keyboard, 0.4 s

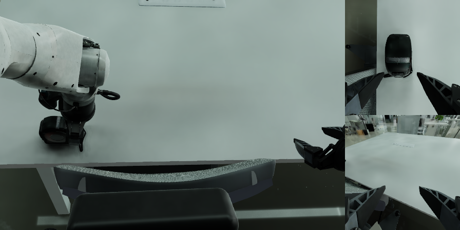R 387 713 382, -37 60 71, 90 2 44, 80. L -172 809 437, -17 98 -1, -4 0 100, 79. Camera 856, 7 85 51, 100 -8 0

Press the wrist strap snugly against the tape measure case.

L> d14 f4 w1
